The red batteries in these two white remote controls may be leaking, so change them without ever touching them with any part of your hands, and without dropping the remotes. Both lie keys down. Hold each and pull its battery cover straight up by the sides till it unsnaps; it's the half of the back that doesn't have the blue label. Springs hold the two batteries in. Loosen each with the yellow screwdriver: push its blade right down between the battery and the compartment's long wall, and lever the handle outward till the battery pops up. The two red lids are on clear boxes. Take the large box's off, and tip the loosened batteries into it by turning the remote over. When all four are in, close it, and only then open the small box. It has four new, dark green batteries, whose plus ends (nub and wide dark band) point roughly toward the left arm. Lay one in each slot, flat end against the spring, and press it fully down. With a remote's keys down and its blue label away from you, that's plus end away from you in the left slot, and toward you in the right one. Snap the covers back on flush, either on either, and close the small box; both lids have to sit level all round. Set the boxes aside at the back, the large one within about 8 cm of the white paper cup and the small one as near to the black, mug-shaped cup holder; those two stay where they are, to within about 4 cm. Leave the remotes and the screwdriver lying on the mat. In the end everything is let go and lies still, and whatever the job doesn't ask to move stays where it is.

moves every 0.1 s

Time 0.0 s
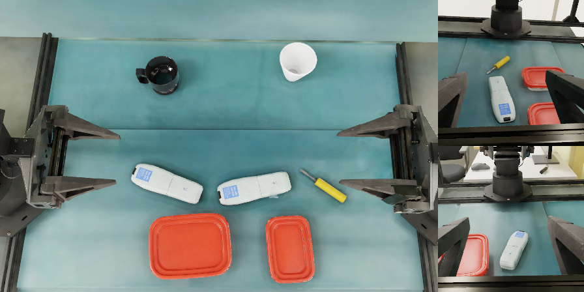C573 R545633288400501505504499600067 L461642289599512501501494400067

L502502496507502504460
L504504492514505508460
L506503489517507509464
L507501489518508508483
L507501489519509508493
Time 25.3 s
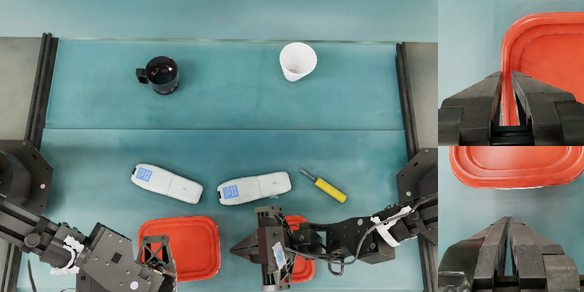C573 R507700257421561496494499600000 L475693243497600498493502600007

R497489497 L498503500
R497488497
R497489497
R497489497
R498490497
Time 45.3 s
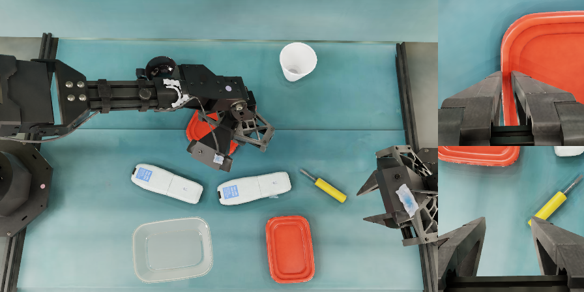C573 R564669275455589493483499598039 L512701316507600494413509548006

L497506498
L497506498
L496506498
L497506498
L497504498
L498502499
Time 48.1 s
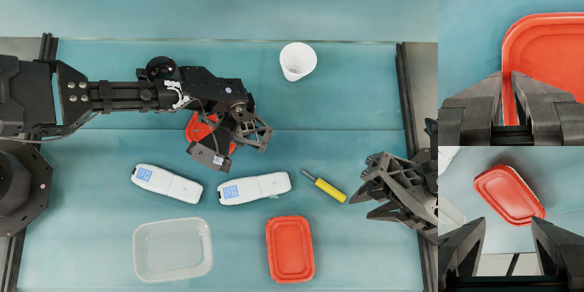C573 R563668273455589490575532442045 L511703316506600493413509548006

R490499503497517484528
R484502504503508480516
R482507505504507479500
R481510506504507480500
R480510507503507480500
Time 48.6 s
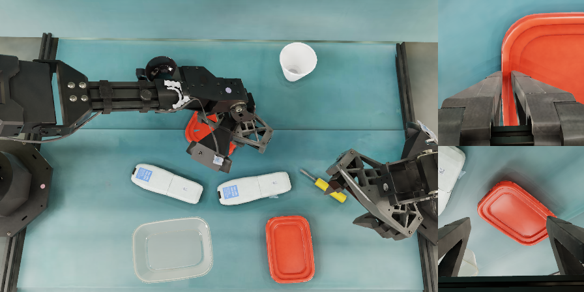C573 R554670274481598496570511430066 L511703316506600493413509548006

R479510507504508480500
R477510506504508480500
R476510506504508481500
R475510506504509481500
R473511507505510481500 L500499500500500500514
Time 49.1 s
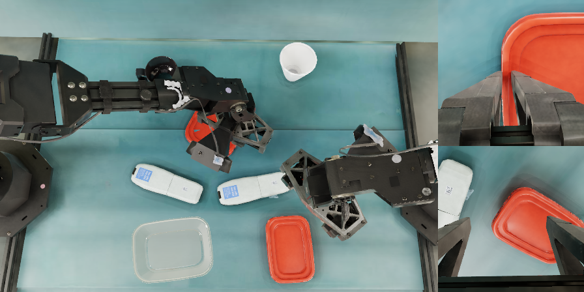C573 R542676277510599502561495421066 L511703316506600493413509548007

R472510507506509481500 L500500500500501500513
R470510508507510482500 L500499500500500500510
R468509509507511483500
R480503507505507489500
R493497504502502495500
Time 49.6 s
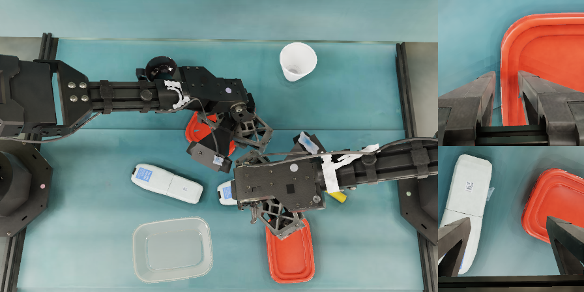C573 R529682279534594505547488412066 L511703316506600493413509548018

R502494502
R503493501
R503493502
R503493501
R503494501
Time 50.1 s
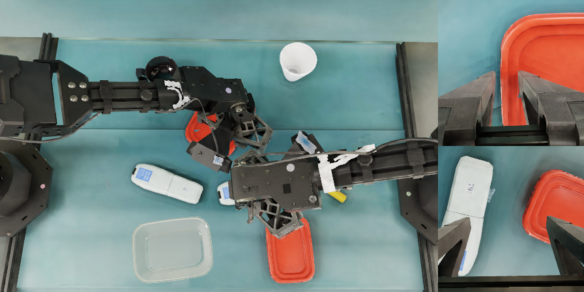C573 R529681279535593506547488412066 L511703316506600493413509548018

R502495500
R501495501
R501496500
R501498500
hold
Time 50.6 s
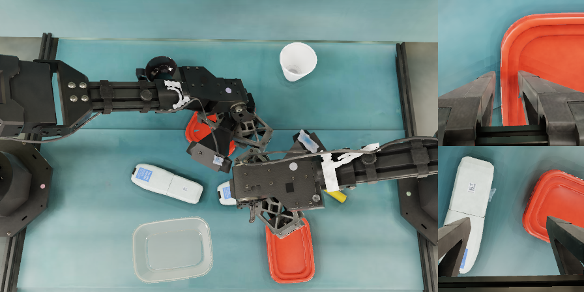C573 R529680280534594506547489412066 L511703316506600493413509548018

hold
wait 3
R516501501500495499500
R530501503500490500500
R538499504500486501500
R527501501500490500500
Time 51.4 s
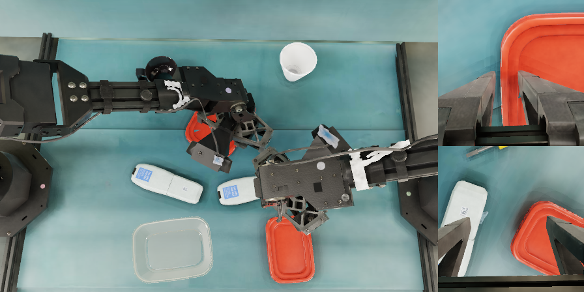C573 R539679281533594509556488418066 L511703316506600493413509548018

R527502500500490500500 L500495500
R532503502501488500500 L500490500
R539502503501485500500 L500487501
R527503501500489500500 L502486501
R512503500500495499500 L504479502
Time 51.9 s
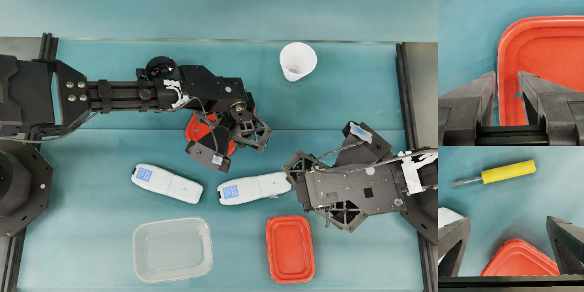C573 R552679282531594514568489427066 L510702316504600493413507548018

R502504500 L504472501
R500504500496484496500 L494472491500495498513
R500504500492470494500 L483476482500489498513
R500504500489463493500 L474481474500487499507
R500505499488461492500 L472485470501487499513
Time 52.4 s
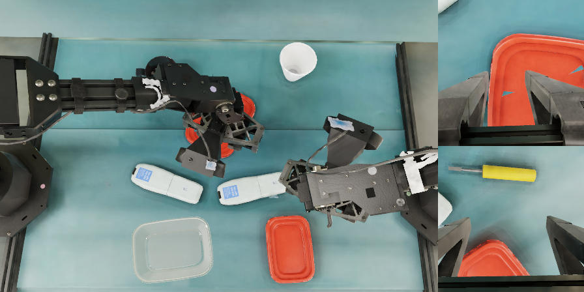C573 R553679282531594515588478459066 L504693311506600493407508536033

R499504499488461492500 L471486470501487499512
R499504499489461492500 L470487470500487499507
R499504499489462493500 L469488471500486500513
R499505499489462492500 L469488471500486500513
R499504498488461492500 L470490471500487500507
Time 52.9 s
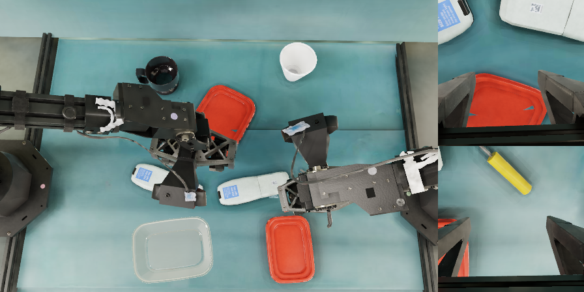C573 R553679283531594516591466523066 L491687298508600496401509513053

R498504498488461492500 L470490471500487500513
R498505498488461492500 L469491472500486500513
R498504498488462493500 L469491472501487500507
R498504498486455491500 L480496482501492501500
R498505498484447490500 L491500491
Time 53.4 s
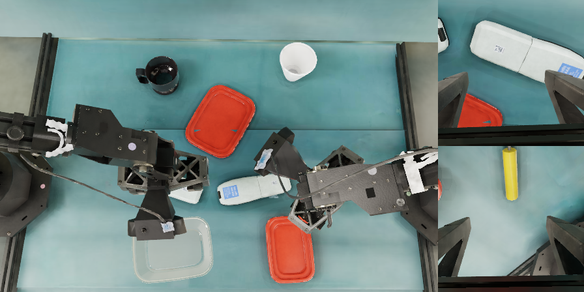C573 R554678284531594516550469581066 L480682288510600498401509496066

R493508499485462498493 L496504498498476502500
R488510500486480506493 L498504501496454502500
R485511502486491512495 L498503501495442502500
R484510505486494514500 L499503501495440502500
R484510504487493515500 L499504501495439502500
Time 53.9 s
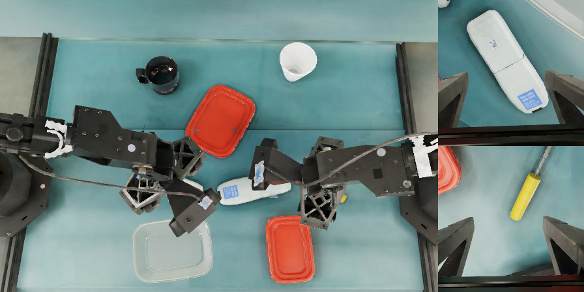C573 R549681285515599504522492597059 L479682287509600499432505427066

R484510503489493515500 L499504501496439502500
R482510503490492516500 L500504502496439502500
R482511503491492517500 L500504502496440502500
R481511504493492517500 L510507501501461495500
R481511505495492518500 L520512502507482489500
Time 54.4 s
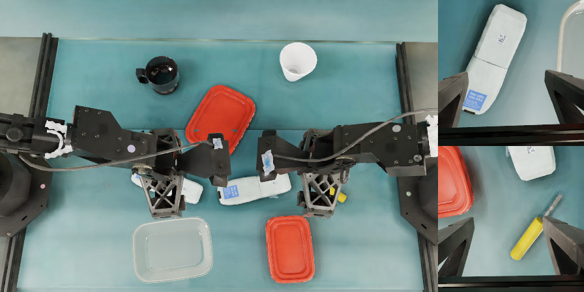C573 R542685287491599492507509599059 L481682288512599502510501401066

R480511505497491518500 L528516499509495484500
R479510505499491518500 L530519497509498482500
R480510506501492516500 L530520498507498483500
R483510505502494514500 L527519499505499485500
R485508505502495512500 L522518499503500488500
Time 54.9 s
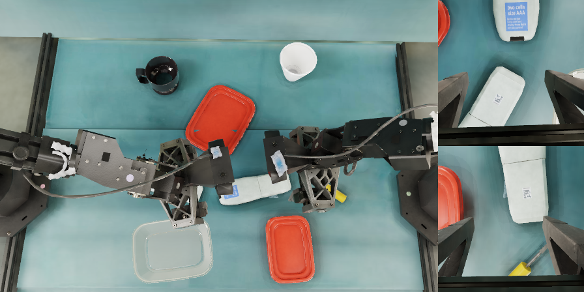C573 R535688289468594489489507599059 L493686287538592513519506402066

R488508504502496509500 L518516499502501490500
R490507504502498507500 L514516499501501493500
R492507503502499505500 L511514498500501495500
R493507503501499504500 L508513497499501496500
R494508502501499503500 L507513498500501497500
